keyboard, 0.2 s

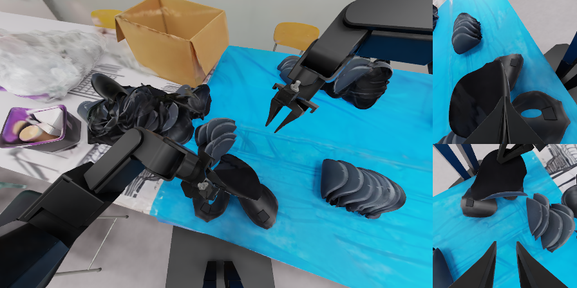R 150 306 230, -39 85 -34, -68 -2 73, 26. L 17 385 94, 74 64 -20, -53 37 -76, 2. Base. Camera 569, 0 87 50, 100 0 0

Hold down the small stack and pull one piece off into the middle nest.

R> r1 L> d16 f20 s4 i4 e4 x2
